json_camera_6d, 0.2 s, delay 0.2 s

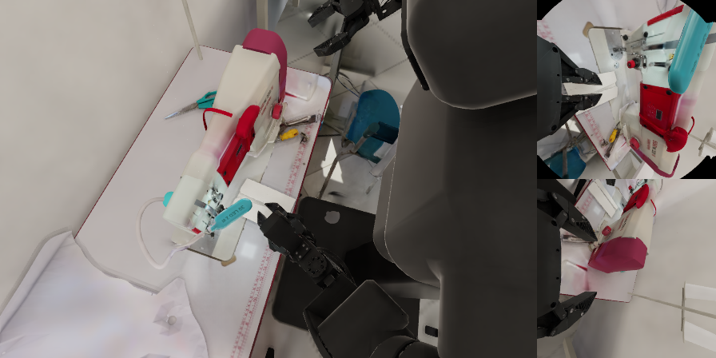R 103 -377 703, -80 30 52, -6 -91 42, 108. L -5 83 650, -45 -36 82, 68 -73 5, 23. Camera 703, 0 -39 -92
{"right": {"position": [0.103, -0.377, 0.703], "rotation": [-0.593, -0.303, -0.746, -0.064, -0.906, 0.419], "gripper": 0.108}, "left": {"position": [-0.005, 0.083, 0.650], "rotation": [-0.579, -0.576, -0.577, 0.677, -0.734, 0.053], "gripper": 0.023}}

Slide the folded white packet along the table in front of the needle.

{"right": {"position": [0.103, -0.377, 0.703], "rotation": [-0.593, -0.303, -0.746, -0.064, -0.906, 0.419], "gripper": 0.108}, "left": {"position": [-0.005, 0.080, 0.653], "rotation": [-0.579, -0.575, -0.577, 0.677, -0.734, 0.053], "gripper": 0.022}}
